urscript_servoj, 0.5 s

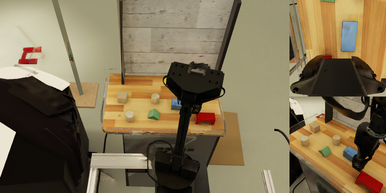R joints -16 5 37 4 48 -107, 246 -76 57, 0 1 -100, 100 -5 0, 55. Camera -298 70 809, 60 2 -80, 2 -100 0
servoj([-0.2752, 0.0833, 0.6449, 0.0619, 0.8463, -1.8599])
rq_move(3)

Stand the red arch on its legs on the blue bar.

servoj([-0.3607, 0.0825, 0.6751, 0.0524, 0.8190, -1.9500])
rq_move(0)
